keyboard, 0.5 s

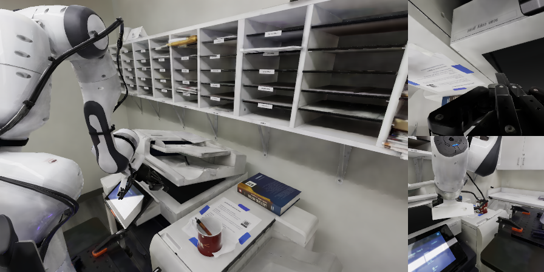R -180 518 758, 69 71 15, -22 1 97, 0. Camera 616, 0 34 94, 100 1 0

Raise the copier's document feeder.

> d3 f2 w2
